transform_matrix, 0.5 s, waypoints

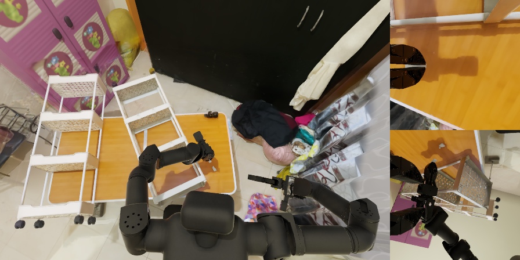R 270 -255 291, 24 94 -26, -16 30 94, 46. L 423 -49 84, 5 -17 -98, 45 -88 17, 3. Camera 46 45 1427, 39 0 -92, 3 -100 1
right matrix: -0.959 -0.155 0.235 0.270 0.180 0.304 0.936 -0.255 -0.217 0.940 -0.264 0.291; gripper: 0.046
left matrix: 0.893 0.448 0.048 0.423 0.450 -0.877 -0.171 -0.049 -0.035 0.174 -0.984 0.084; gripper: 0.003

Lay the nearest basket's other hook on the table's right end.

right matrix: -0.959 -0.154 0.236 0.270 0.181 0.304 0.935 -0.255 -0.216 0.940 -0.264 0.291
left matrix: 0.893 0.448 0.044 0.423 0.449 -0.878 -0.165 -0.055 -0.035 0.167 -0.985 0.045; gripper: 0.001
